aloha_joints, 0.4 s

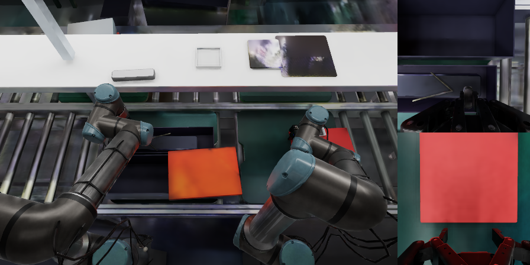R joints 61 -77 124 -137 -90 -122, 469 -413 37, 0 0 -100, -100 -5 0, 86. L joints 77 -85 114 -119 -90 -13, 492 326 144, 0 0 -100, -1 100 0, 20. Camera -6 0 1153, 45 2 -89, 1 -100 -2
[1.352, -1.492, 1.998, -2.073, -1.570, -0.227, 0.22, 1.058, -1.342, 2.161, -2.388, -1.572, -2.131, 0.98]

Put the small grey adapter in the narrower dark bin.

[1.351, -1.468, 2.027, -2.125, -1.570, -0.229, 0.00, 1.058, -1.342, 2.161, -2.388, -1.572, -2.131, 0.98]
